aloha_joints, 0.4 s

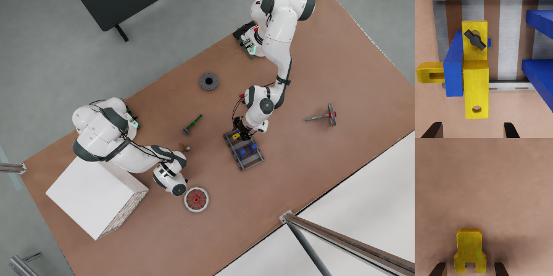R joints 5 20 10 -138 4 129 11, 324 -408 16, -50 -1 -87, 2 -100 0, 41. L joints -42 19 -7 -116 -18 146 -116, 415 17 169, 0 -30 -95, 99 -13 4, 52. Camera 547 -258 1466, -16 9 -98, 56 83 -1
[-0.740, 0.328, -0.119, -2.018, -0.306, 2.548, -2.029, 0.59, 0.082, 0.348, 0.182, -2.412, 0.070, 2.248, 0.188, 0.46]

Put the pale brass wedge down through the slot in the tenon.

[-0.740, 0.328, -0.119, -2.018, -0.306, 2.548, -2.029, 0.59, 0.094, 0.266, 0.203, -2.382, 0.067, 2.162, 0.130, 0.46]
